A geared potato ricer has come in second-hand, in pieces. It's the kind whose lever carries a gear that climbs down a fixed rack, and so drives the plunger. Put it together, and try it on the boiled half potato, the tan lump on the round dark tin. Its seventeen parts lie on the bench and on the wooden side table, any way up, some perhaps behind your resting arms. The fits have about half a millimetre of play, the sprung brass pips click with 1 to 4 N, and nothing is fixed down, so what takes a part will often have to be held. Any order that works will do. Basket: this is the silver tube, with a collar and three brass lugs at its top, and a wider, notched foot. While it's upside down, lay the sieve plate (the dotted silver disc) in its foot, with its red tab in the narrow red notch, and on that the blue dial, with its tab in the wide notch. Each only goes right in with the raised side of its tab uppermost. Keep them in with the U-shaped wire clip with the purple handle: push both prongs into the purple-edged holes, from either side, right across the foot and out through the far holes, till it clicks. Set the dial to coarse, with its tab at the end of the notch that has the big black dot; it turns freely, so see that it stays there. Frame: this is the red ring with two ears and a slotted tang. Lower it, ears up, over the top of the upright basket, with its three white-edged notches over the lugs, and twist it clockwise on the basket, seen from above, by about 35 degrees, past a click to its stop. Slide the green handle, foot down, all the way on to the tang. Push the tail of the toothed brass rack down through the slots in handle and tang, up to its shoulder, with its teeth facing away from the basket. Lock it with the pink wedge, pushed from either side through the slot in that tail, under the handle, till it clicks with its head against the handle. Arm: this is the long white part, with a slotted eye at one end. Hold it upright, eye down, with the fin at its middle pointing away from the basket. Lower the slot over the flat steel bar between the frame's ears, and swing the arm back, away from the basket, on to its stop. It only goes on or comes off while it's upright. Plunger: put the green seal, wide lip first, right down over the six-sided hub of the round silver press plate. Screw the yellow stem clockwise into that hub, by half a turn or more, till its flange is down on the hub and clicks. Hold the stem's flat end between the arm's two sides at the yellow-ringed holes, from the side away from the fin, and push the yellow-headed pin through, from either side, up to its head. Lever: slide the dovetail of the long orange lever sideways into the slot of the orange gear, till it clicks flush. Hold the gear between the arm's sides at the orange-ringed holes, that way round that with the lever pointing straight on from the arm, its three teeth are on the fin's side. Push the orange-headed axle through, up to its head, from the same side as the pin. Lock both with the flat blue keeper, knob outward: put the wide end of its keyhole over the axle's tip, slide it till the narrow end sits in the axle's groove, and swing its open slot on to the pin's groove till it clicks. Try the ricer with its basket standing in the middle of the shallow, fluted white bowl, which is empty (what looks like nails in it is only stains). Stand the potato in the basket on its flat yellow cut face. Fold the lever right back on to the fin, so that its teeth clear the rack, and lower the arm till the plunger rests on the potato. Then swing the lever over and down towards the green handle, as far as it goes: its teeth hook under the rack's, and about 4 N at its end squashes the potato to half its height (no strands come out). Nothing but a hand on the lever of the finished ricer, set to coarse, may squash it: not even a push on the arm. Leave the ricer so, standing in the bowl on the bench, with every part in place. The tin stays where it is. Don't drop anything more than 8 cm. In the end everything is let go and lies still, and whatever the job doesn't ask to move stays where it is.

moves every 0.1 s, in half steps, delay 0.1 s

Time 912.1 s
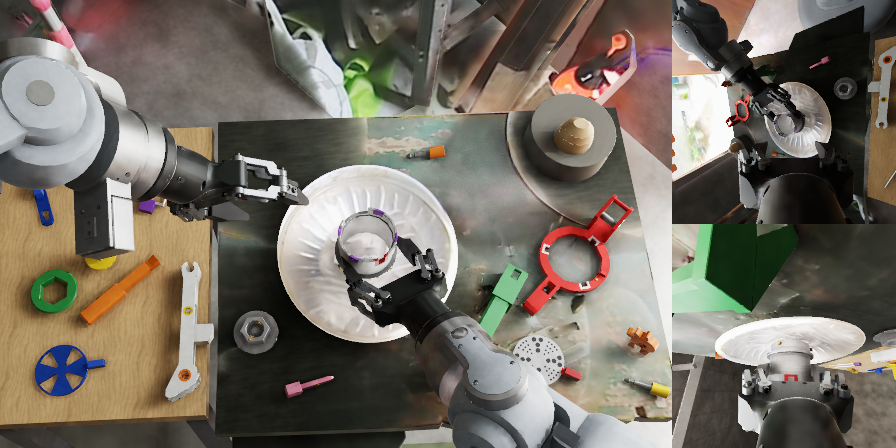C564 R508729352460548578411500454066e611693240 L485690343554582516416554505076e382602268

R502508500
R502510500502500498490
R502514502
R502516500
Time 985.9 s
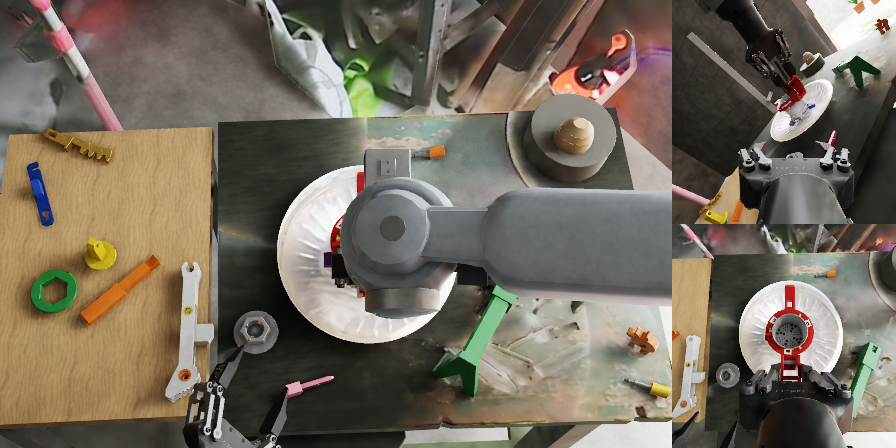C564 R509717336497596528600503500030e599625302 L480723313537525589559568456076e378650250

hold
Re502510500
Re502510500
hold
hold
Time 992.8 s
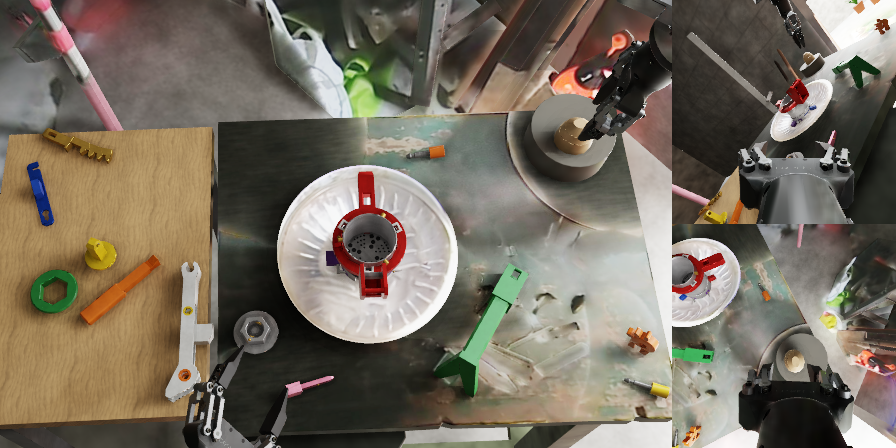C564 R576711386479597514543497590053e603597297 L480723313537525589558568456076e378650250

R511508509496498500500
R513508509
R513510509498500498500
R511508505
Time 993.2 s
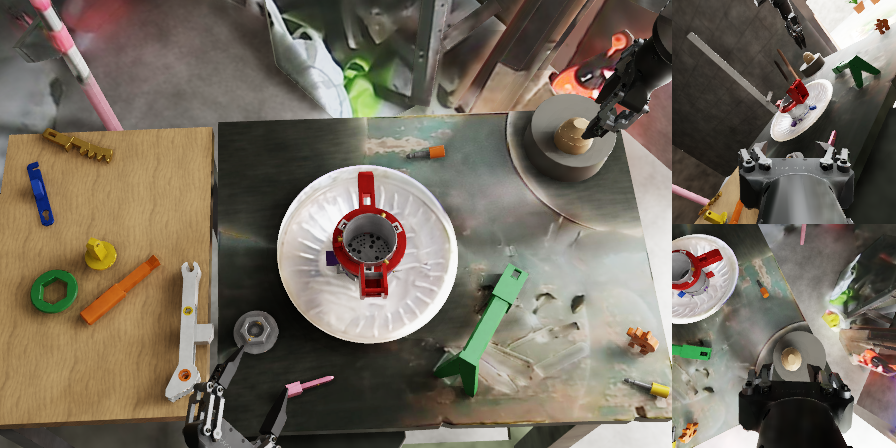C564 R577713387478597511542499591053e601600298 L480723313537525589558568456076e378650250

R507504505
R506502503
hold
hold
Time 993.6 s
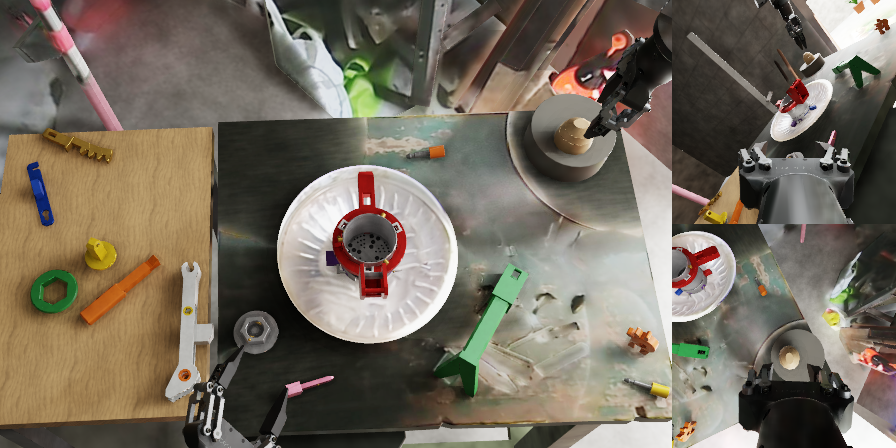C564 R578713387479597511542499591053e600602299 L480723313537525589558568456076e378650250

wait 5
R496516500498500502500
R492528503498500504500
R490528503
R491520505
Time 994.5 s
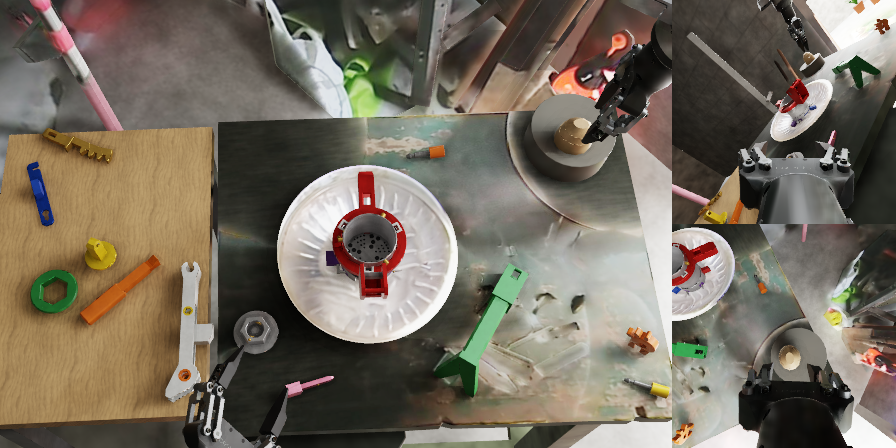C564 R578718387478597509542501591053e600605300 L480723313537525589558568456076e378650250

R491514507500502502500
R493514505e508522501
R494508503e512516499
R492506503
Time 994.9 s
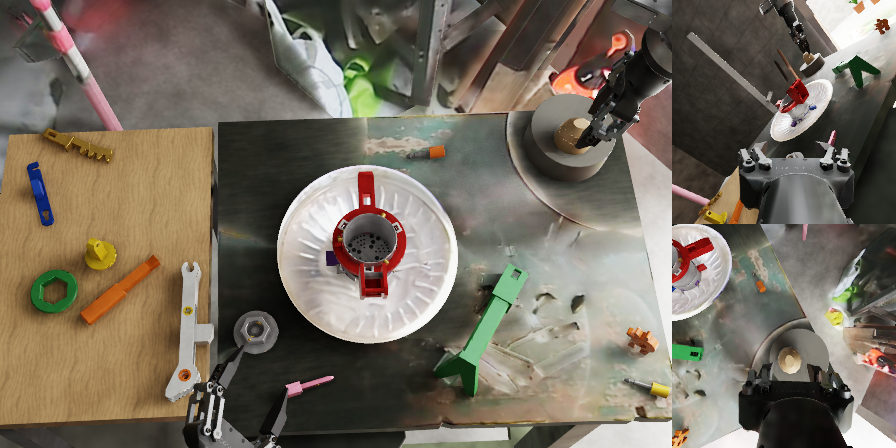C564 R576721388477597510542501591053e599608301 L480723313537525589558568456076e378650250

R496508502
R496512502
R494508503
R494506503
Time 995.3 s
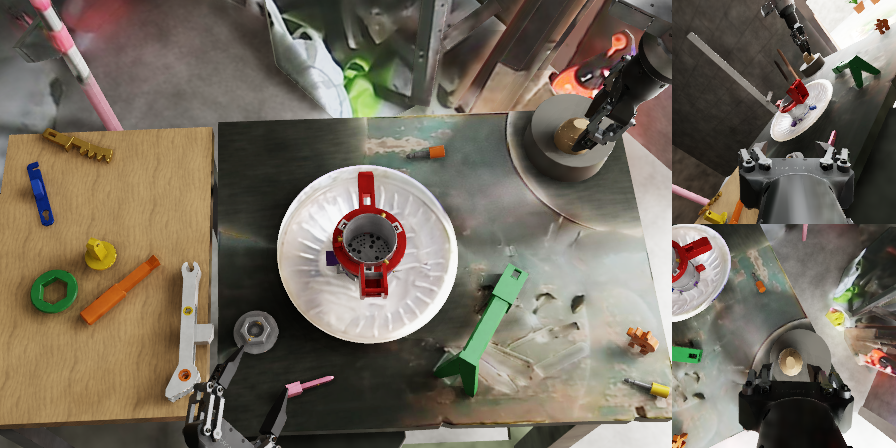C564 R576723388477597509542501591053e600610301 L480723313537525589558568456076e378650250

R496504504
R496502502
R496500502
R496498502500500502495
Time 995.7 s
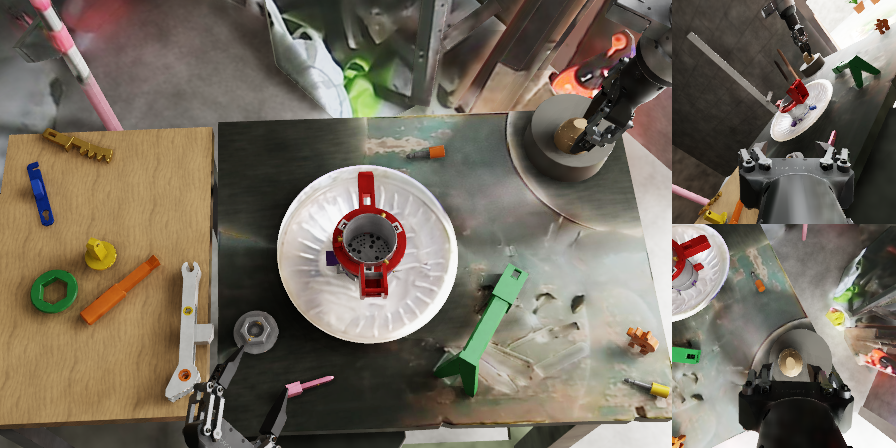C564 R576724388477597510542501591053e599611301 L480723313537525589558568456076e378650250

R496498502500500502495
R496498502500500502492
R494498503502500502492
R494498503502500502492
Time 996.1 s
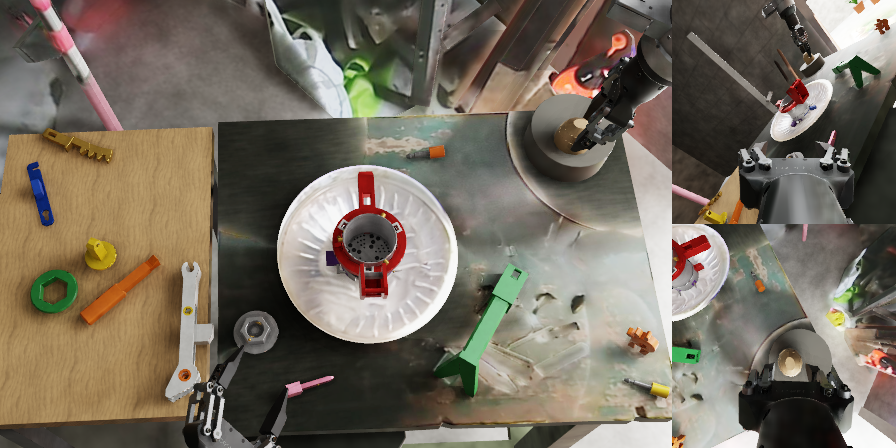C564 R576724388477597510542501591045e600611301 L480723313537525589558568456076e378650250

R496498500500500502492
R498496502500500500492
R498496502500500500492
R496498500500500500495
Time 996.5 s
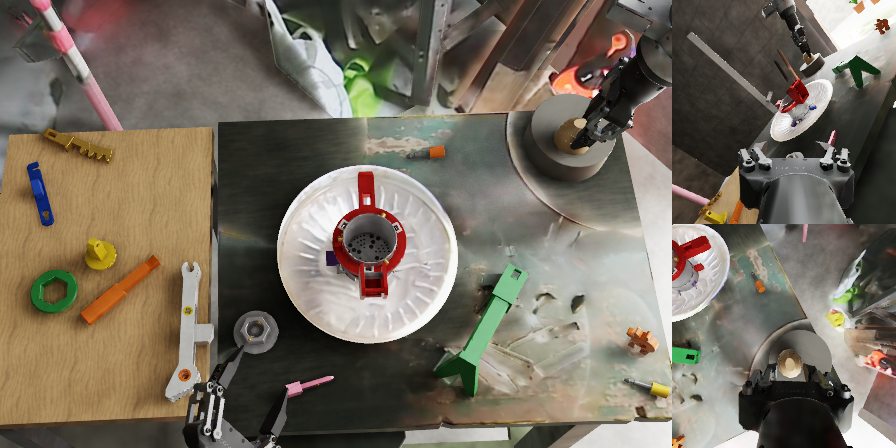C564 R576724388477597510542501591040e600611301 L480723313537525589558568456076e378650250

R500498502500502500495
R500498502500502500506
hold
hold
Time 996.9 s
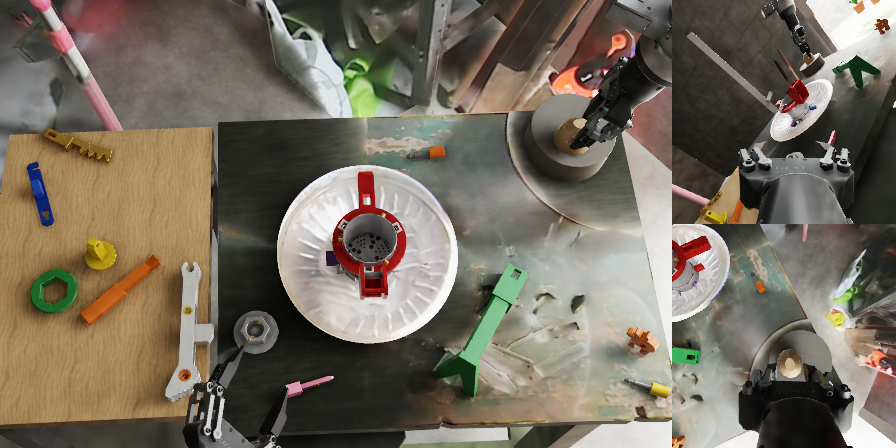C564 R576724388477597510542501591040e600610301 L480723313537525589558568456076e378650250

hold
R500474500
R500450500
R472434485500486500500
R442434466500474500500
R427454458500474500500e510454485
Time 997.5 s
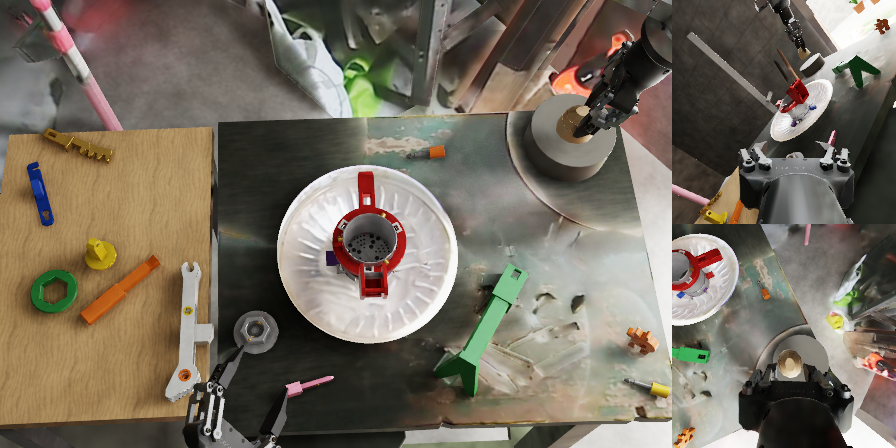C564 R571713386476597508535501594040e600604299 L480723313537525589558568456076e378650250

R431470460500478500500e513470486
R431478460500480502500
R455484473500486500500
R455486473500488500500
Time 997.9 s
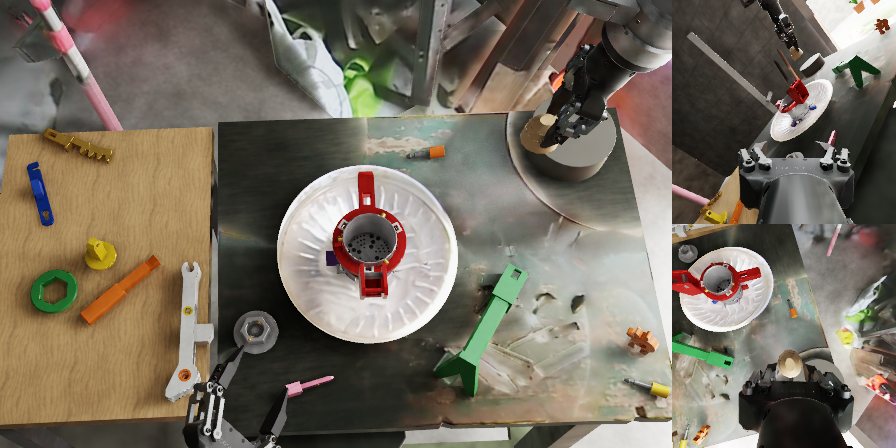C564 R559708379476597505522500597040e601597297 L480723313537525589558568456076e378650250

R444488468502484500500
R429484462502480500500e504488496
R451488474500486500500e506500497
R450492472498488502500
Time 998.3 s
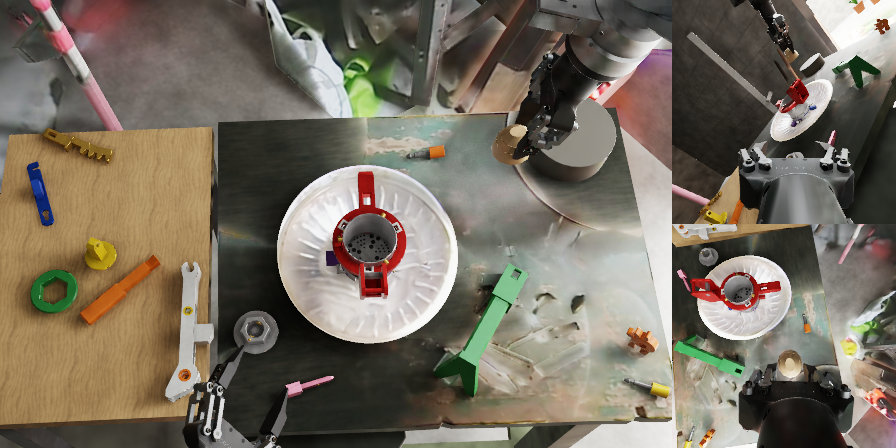C564 R548705373476597504512499599040e600594297 L480723313537525589558568456076e378650250

R448498466500486500500
R431494460500482502500
R451494474500488502500
R455498475502488500500
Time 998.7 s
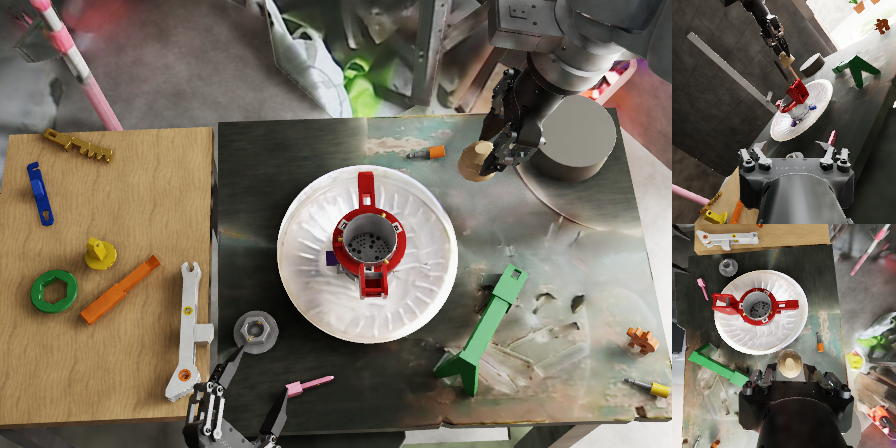C564 R539705367475597501503500600040e599593297 L480723313537525589558568456076e378650250

R446500468502484500500e496508504
R429500458500480500500e493512507
R448500470498488502500
R452506471500486502500
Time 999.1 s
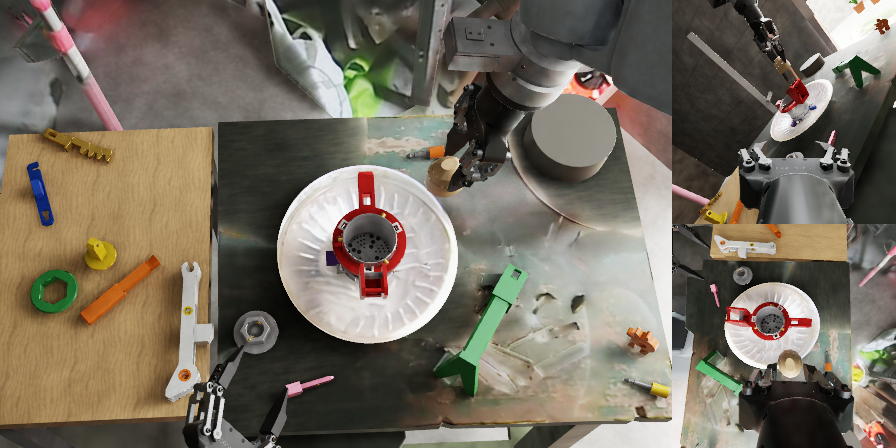C564 R528705362475597499493499600040e597594298 L480723313537525589558568456076e378650250

R446510468502482502500
R429512458500478502500
R452508471500486500500
R461512476500486500500e495524509
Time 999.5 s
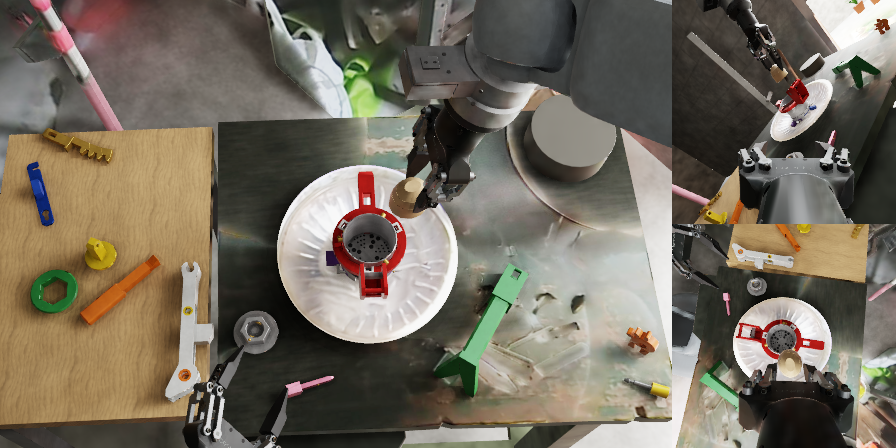C564 R518707356475597497482498598040e593595300 L480723313537525589558568456076e378650250

R463518478502486502500e499532510
R457520473498486504500
R467516480500488502500
R472510485500490502500
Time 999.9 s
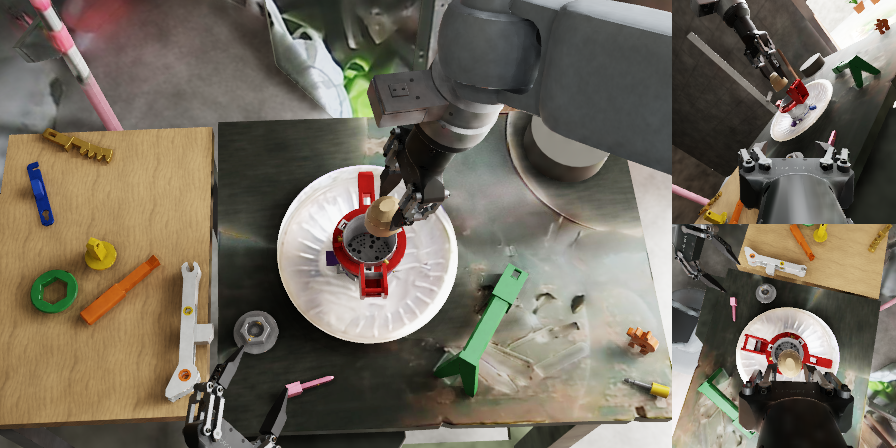C564 R512710352475597496474497596040e592599301 L480723313537525589558568456076e378650250

R485512492500494500500
R492516497e507530505
R498516500e513532505
R496514496
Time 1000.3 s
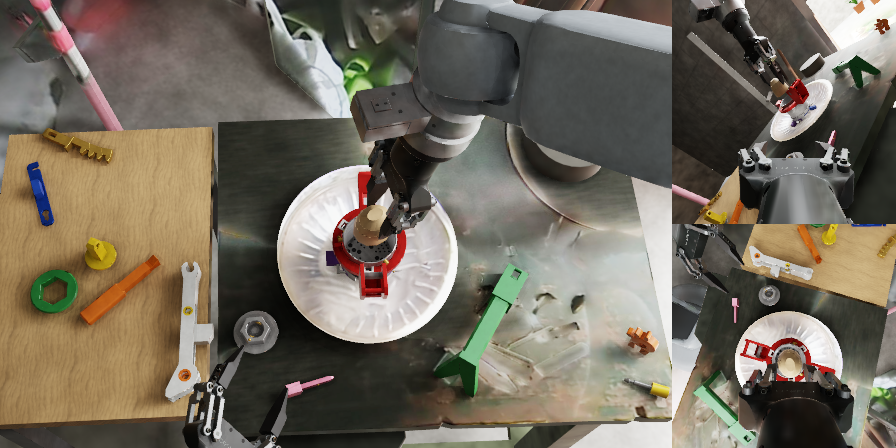C564 R510713351475597495471497596040e591602302 L480723313537525589558568456076e378650250

R498510500
R498510502
R498512502
R500508500e508518501
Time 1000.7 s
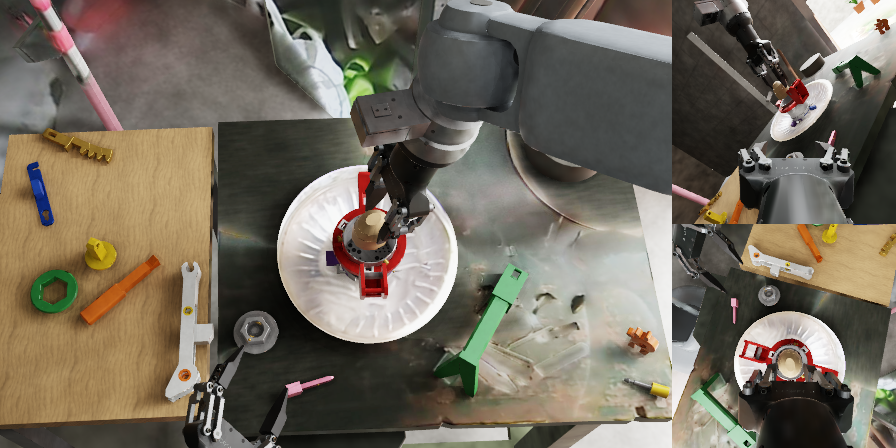C564 R509715351475597495471498596040e591605303 L480723313537525589558568456076e378650250

R500504500e510516501
hold
hold
hold
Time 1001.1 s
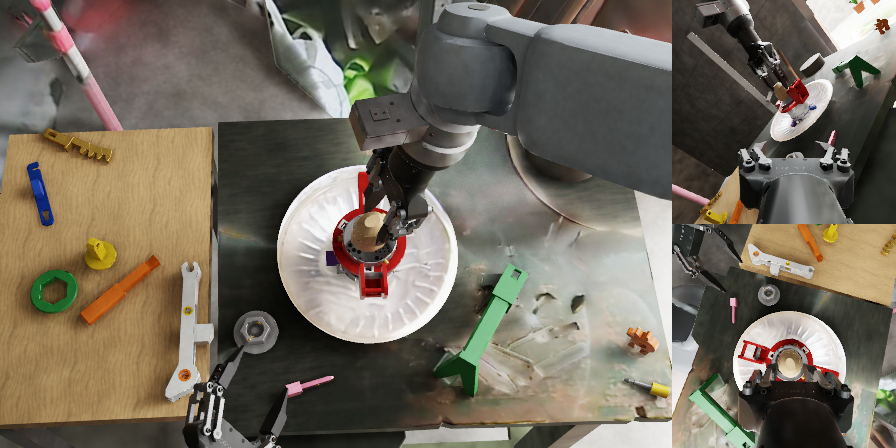C564 R509716351475597495471497596040e592607303 L480723313537525589558568456076e378650250

hold
R502504502500494502500
R502510502500490502500
R502522502500494500500
R502530500
